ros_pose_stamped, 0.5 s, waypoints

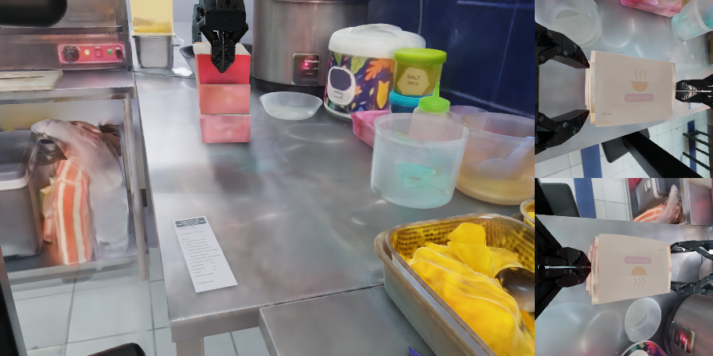R 341 124 194, 14 48 -87, 96 -29 -1, 0. L 404 325 179, -15 -48 -87, -96 29 0, 75. Camera -42 -861 399, 41 81 -41, 90 -44 3
right_pose: {position: {x: 0.3408, y: 0.1239, z: 0.1937}, orientation: {x: -0.776, y: -0.575, z: -0.205, w: 0.156}}
right_gripper: {position: 0.0000}
left_pose: {position: {x: 0.4044, y: 0.3245, z: 0.1794}, orientation: {x: 0.575, y: -0.777, z: 0.153, w: 0.207}}
left_gripper: {position: 0.0753}

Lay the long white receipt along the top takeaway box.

right_pose: {position: {x: 0.3363, y: 0.1047, z: 0.1986}, orientation: {x: -0.777, y: -0.575, z: -0.205, w: 0.154}}
left_pose: {position: {x: 0.4092, y: 0.3454, z: 0.1918}, orientation: {x: 0.585, y: -0.770, z: 0.155, w: 0.203}}
left_gripper: {position: 0.0742}
